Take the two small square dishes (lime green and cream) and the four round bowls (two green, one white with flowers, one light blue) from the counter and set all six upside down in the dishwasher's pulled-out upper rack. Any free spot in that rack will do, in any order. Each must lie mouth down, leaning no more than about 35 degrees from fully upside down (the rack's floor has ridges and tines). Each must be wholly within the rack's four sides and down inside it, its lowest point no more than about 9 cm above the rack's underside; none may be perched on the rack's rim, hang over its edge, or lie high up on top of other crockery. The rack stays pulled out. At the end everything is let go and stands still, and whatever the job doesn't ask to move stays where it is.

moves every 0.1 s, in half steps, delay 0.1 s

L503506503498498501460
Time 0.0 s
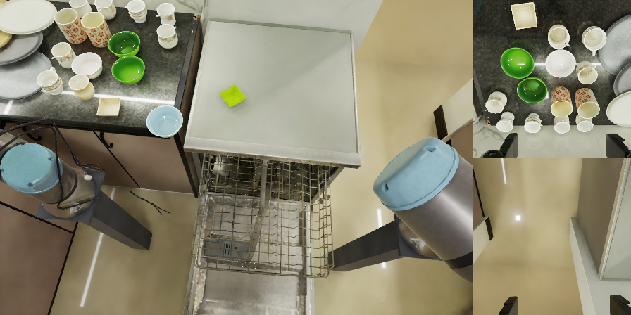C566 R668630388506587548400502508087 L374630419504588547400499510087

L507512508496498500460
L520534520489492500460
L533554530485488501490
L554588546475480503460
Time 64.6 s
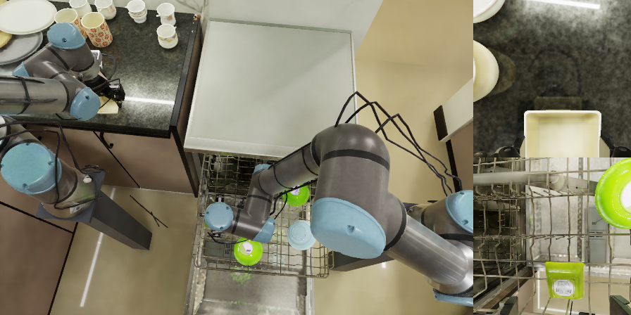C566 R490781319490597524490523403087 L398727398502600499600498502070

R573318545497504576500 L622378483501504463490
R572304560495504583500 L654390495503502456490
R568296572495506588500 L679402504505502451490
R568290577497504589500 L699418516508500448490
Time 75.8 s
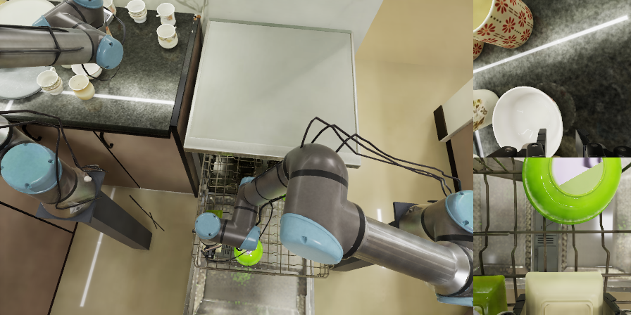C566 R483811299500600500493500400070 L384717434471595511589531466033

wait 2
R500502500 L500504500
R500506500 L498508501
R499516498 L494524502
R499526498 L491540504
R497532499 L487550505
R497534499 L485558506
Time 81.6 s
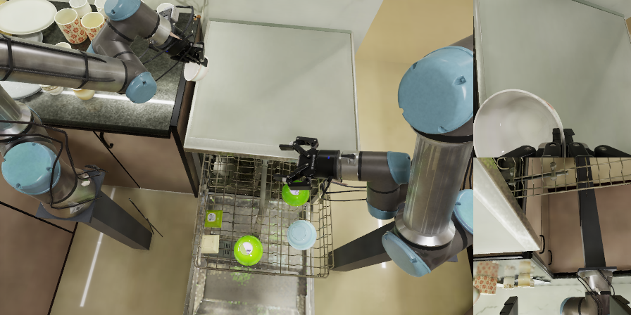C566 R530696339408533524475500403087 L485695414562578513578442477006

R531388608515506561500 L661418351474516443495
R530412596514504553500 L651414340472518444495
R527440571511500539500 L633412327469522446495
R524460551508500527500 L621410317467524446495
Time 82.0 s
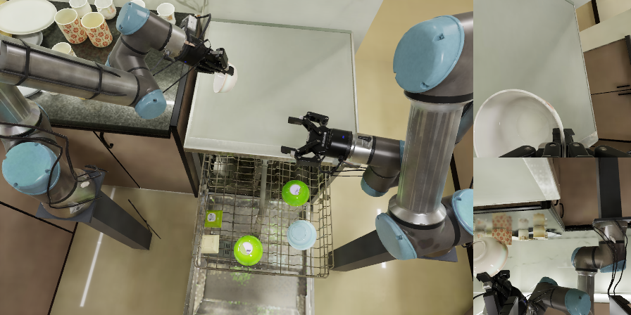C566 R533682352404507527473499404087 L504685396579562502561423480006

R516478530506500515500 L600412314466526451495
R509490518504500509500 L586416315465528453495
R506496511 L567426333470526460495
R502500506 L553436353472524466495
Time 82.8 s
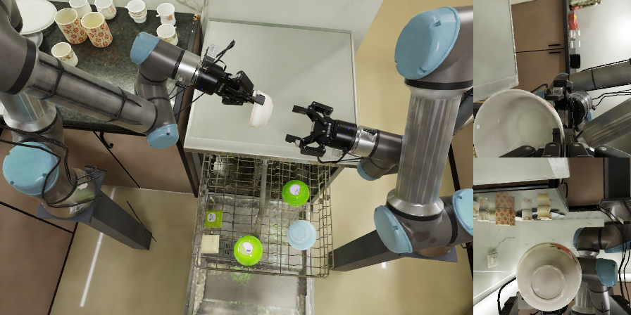C566 R535679356404500527473500404087 L521670362591533476532406491006

L504492483
L503494490
L502496495
L501498497
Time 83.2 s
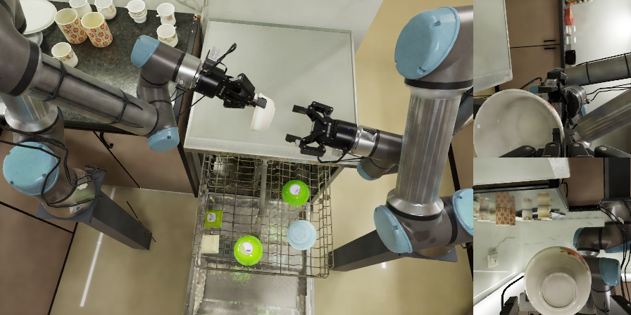C566 R535679356404500527473500404087 L521669360592531475530405492006

hold
hold
hold
hold
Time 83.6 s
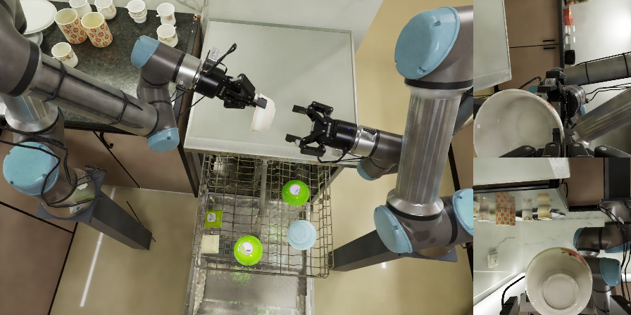C566 R535679356404500527473500404087 L521668360592531475530405492006

hold
R494500502
R489500504
R468498510
R451496517
R435496520
R428496523
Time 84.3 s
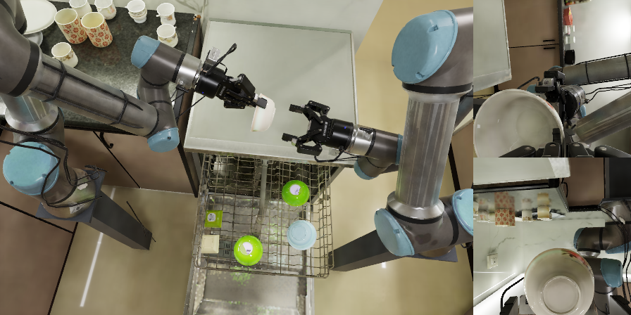C566 R531679357404500527473499404087 L521668360592531475530405492005

R431496522
R437496520
R452496514
R464496512
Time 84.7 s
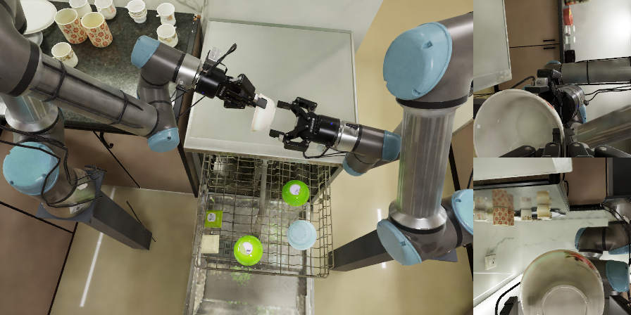C566 R523679360404500527473499404087 L521669360592531475530405492005

R477498507
R487498505
R493500503500500500460
R496500501500500500460
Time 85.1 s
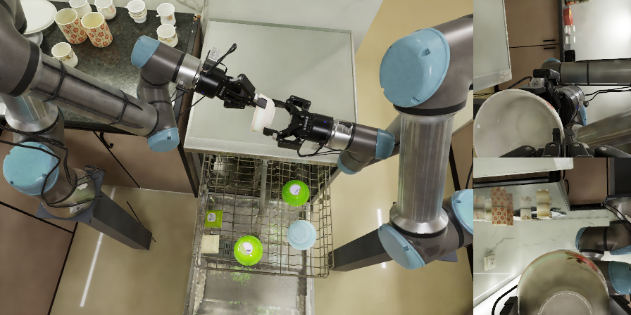C566 R521679361404500527473499404087 L521669360592531475530405492005

R498500501500500500460
hold
R500500500502500499460
R500500500502500499460
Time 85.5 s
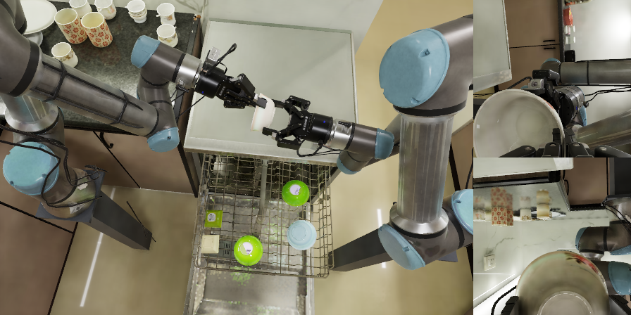C566 R520679361404500527473499404085 L521669360592531475530405492005

R500500500502500499460 L499498498500500500527
L497498499500500500527
L494496500500500500527
L490496502500500500527
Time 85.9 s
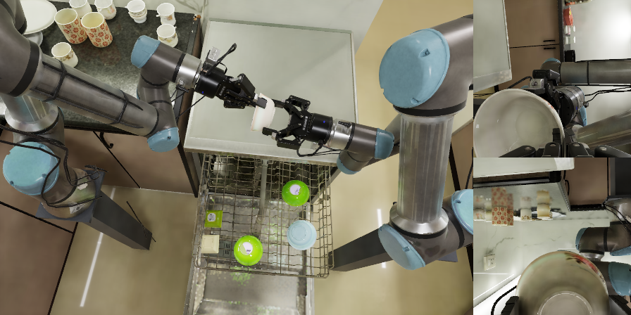C566 R520679361404500527473500404085 L521668360592531475530405492016

R504500499 L477492507500500500516
R507500497 L463488510
R511508494497502499490 L444482517
R514514491497502497490 L431476520
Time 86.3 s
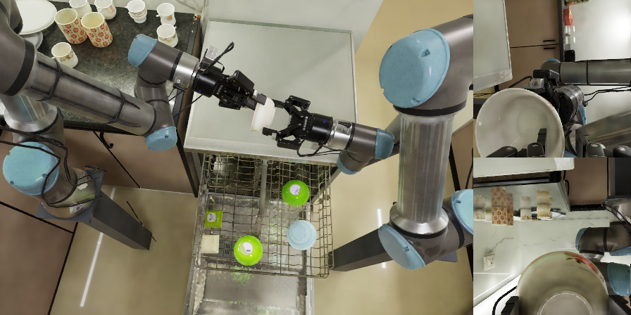C566 R521679360404500527473500404085 L518667361592531475530405492032

R504538483493506488490 L427474521
R493560477492510479490 L429476521
R472594466489514466490 L442480516
R457622454489516453490 L456486513
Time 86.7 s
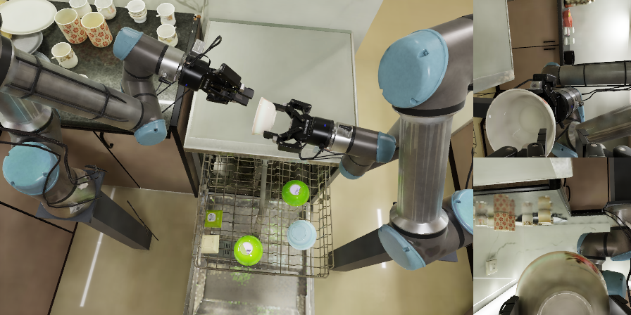C566 R521684358405506530470500405085 L510664363592531475530405492032

R449648438492516441490 L471490507
R448668426495516431490 L482494505
R459678411503512424490 L490498502
R472684399507508418490 L494498502
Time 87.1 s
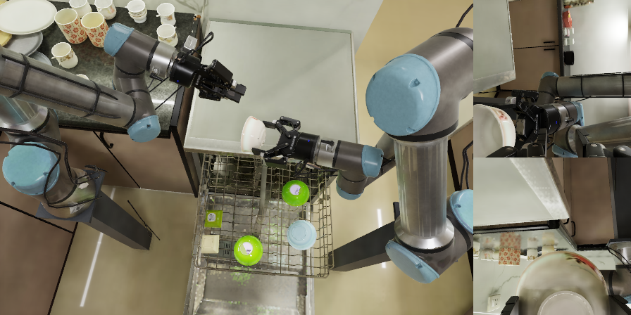C566 R514704350413534536464506407085 L507663364592531475530405492032

R482686402514504418490
R488686406516502419490
R487690426515500426490
R481696443513500433490
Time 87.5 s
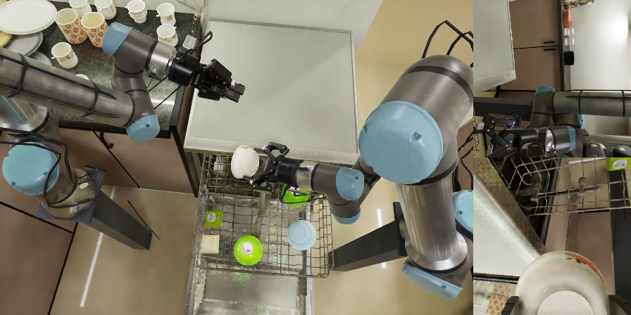C566 R511724340427556539466521408085 L506663364592531475530405492032

R472700466510502443490
R464702484508504448490
R459698499508506448490
R454694509505508447490
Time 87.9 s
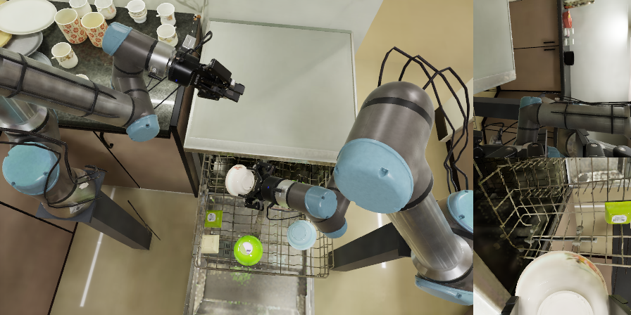C566 R507751336445571543473533410085 L506663364592531475530405492032

R450682519505510440490
R446670527506512436490
R443656535507512429490
R441646537508514424490
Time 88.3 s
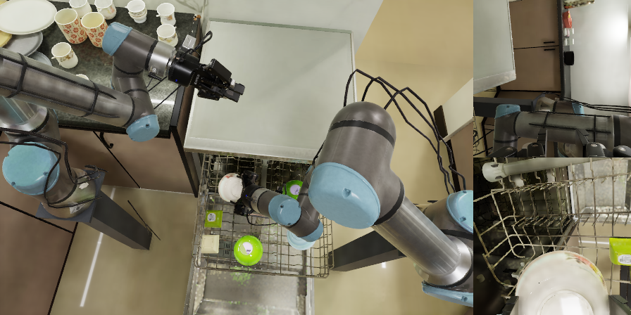C566 R501769339464581546477540411085 L506663364592531475530405492032

R442634539507514422490
R442624539507514422490
R449606534506512431490
R456590530505510440490
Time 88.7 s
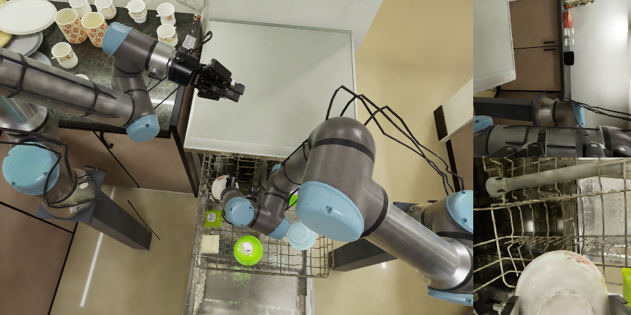C566 R493787344497587550488549414085 L506663364592531475530405492032

R468566523504508456490
R479548517503506469490
R488530509503504480490
R494520507502502489490
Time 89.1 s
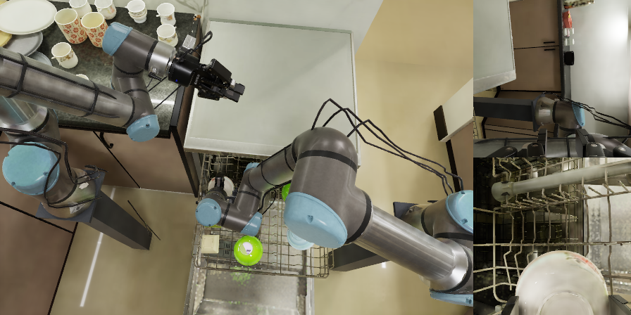C566 R490793346511585551493552415085 L506663364592531475530405492032

R499512503500502494490
R501508502
R502506499
R502504499
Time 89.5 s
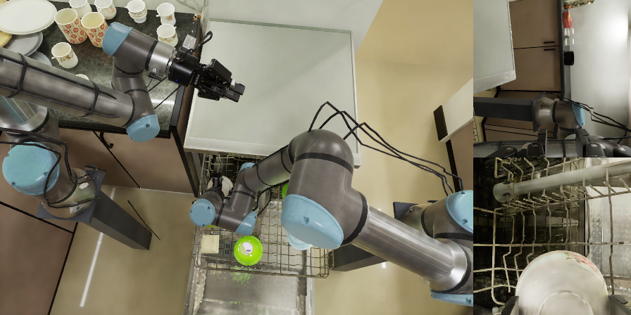C566 R490794347513585551494552415085 L506663364592531475530405492032

R502504499
hold
hold
hold
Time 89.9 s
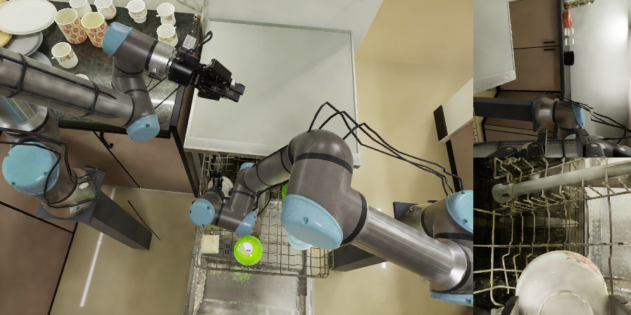C566 R490794346513585551494552415085 L506663364592531475530405492032

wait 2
R499504503
R499510503
R499524503
R498538501
R498546501
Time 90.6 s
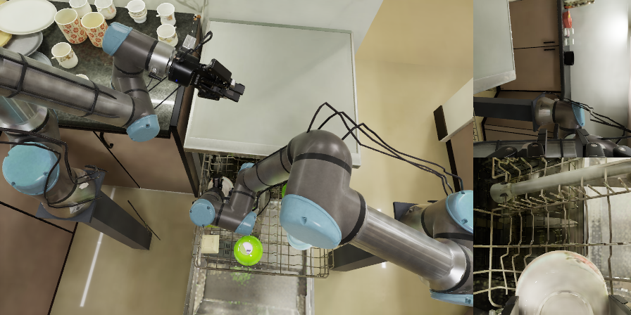C566 R490796347513585551494552415085 L506663364592531475530405492032

R498548501
R498540501
R498532501
R498522501502498499514
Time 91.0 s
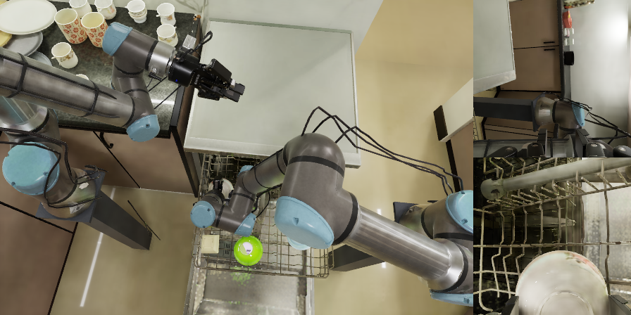C566 R490802347513585551494552415085 L506663364592531475530405492032

R499514503
R499504498
R499494496
R494478485
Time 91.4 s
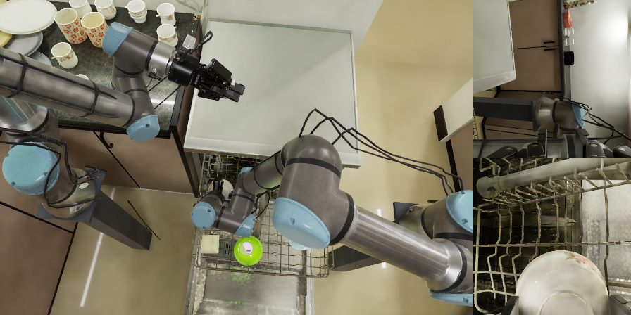C566 R490803347513585551494552415087 L506663364592531475530405492032

R493462475
R489434461
R485412450
R481388434
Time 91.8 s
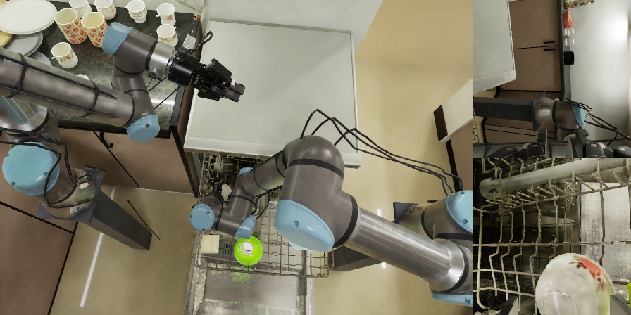C566 R489799344513585551494552415087 L506663364592531475530405492032

R479370422
R478354414
R478346408
R478348410
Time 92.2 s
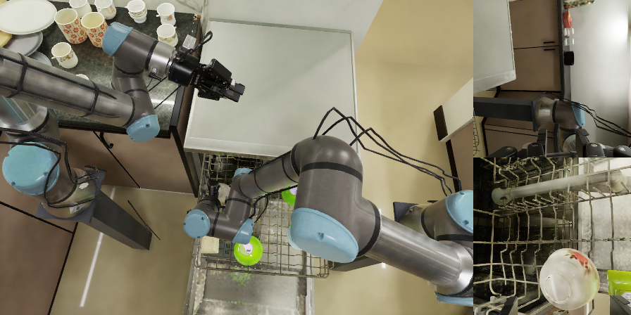C566 R486783335513585551494552415087 L506663364592531475530405492032

R480354413
R484382429
R488410445
R491440465
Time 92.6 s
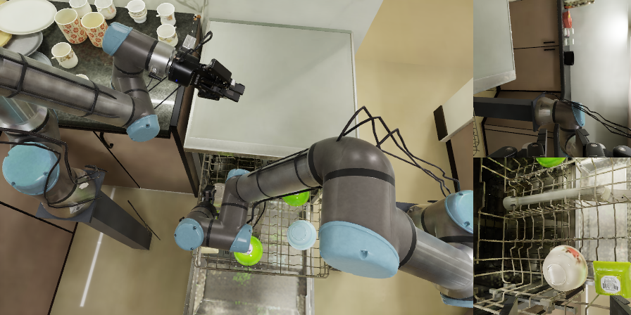C566 R484768325514585552495553415087 L506663364592531475530405492032

R494464479
R496478489
R495486493
R496490495
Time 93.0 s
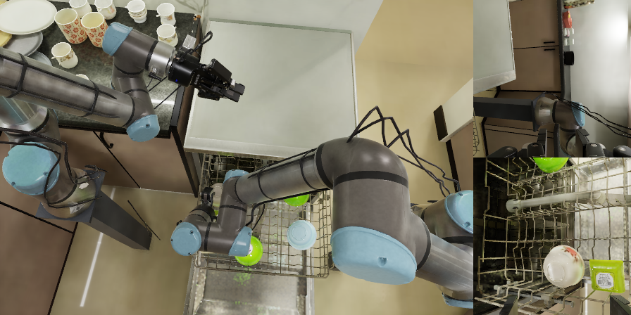C566 R484764323514585552495553415087 L506663364592531475530405492032

R497492497
R497494497
R497496499
hold
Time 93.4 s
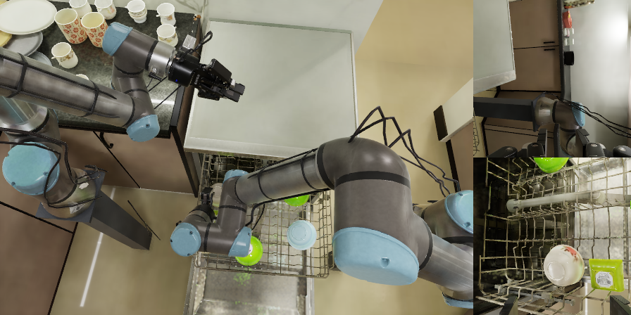C566 R483763322513585552495553415087 L506663364592531475530405492032

hold
hold
hold
hold
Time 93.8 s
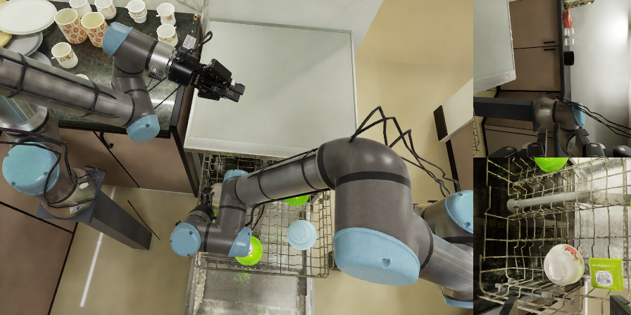C566 R483763322513585552495553415087 L506663364592531475530405492032

hold
hold
hold
hold
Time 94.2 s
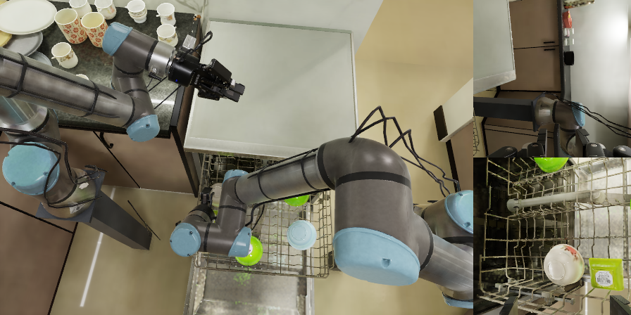C566 R483763322513585552495553415087 L506663364592531475530405492032

hold
hold
hold
hold
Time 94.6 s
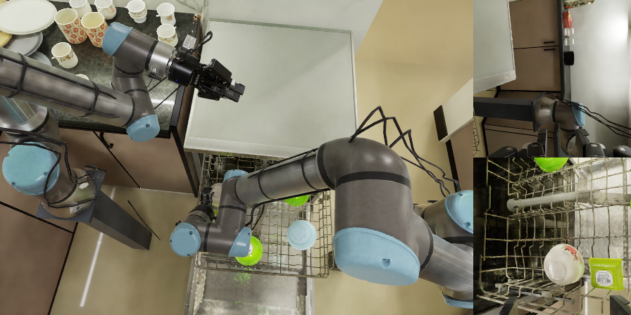C566 R483763322513585552495553415087 L506663364592531475530405492032

done
